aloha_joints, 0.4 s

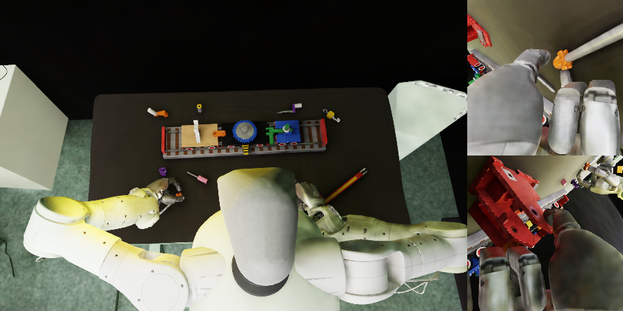R joints 28 -66 3 121 -108 -51 -31, 278 -110 78, 32 75 -58, -92 38 -1, 38, tips -34 -73 201, -31 -119 201, -15 -76 99, 4 -80 92, 22 -87 79. L joints 114 -61 -78 112 -45 -28 -7, 304 246 20, -12 -61 -78, 82 39 -43, 27, tips -34 86 194, -33 122 194, -12 79 97, 5 80 91, 24 86 80. Camera 3 52 1301, 32 -1 -95, -7 -100 -1
[1.983, -1.065, -1.359, 1.959, -0.784, -0.494, -0.118, 0.29, -0.034, 0.086, 0.194, -0.033, 0.122, 0.194, -0.012, 0.079, 0.097, 0.005, 0.080, 0.091, 0.024, 0.086, 0.080, 0.495, -1.151, 0.045, 2.118, -1.886, -0.884, -0.537, 0.40, -0.034, -0.073, 0.201, -0.031, -0.119, 0.201, -0.015, -0.076, 0.099, 0.004, -0.080, 0.092, 0.022, -0.087, 0.079]

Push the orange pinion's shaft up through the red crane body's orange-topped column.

[1.958, -1.061, -1.350, 1.950, -0.782, -0.505, -0.105, 0.27, -0.034, 0.086, 0.194, -0.032, 0.120, 0.193, -0.012, 0.079, 0.097, 0.005, 0.080, 0.091, 0.024, 0.086, 0.080, 0.495, -1.151, 0.045, 2.118, -1.886, -0.884, -0.537, 0.27, -0.034, -0.072, 0.201, -0.031, -0.119, 0.201, -0.015, -0.076, 0.100, 0.004, -0.080, 0.092, 0.022, -0.087, 0.079]
